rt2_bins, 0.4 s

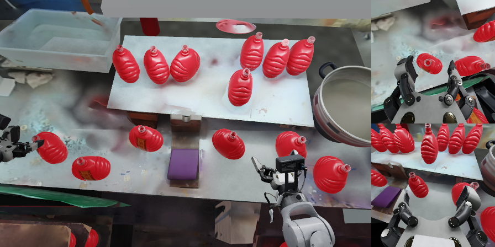R 459 -233 204, 95 16 -25, 16 -99 -1, 121. L 508 551 200, 69 -27 -67, -36 -93 1, 79. Camera 245 39 923, 40 0 -92, 1 -100 0

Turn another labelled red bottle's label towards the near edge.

0 128 128 128 128 128 128 0 131 137 128 127 128 135 86
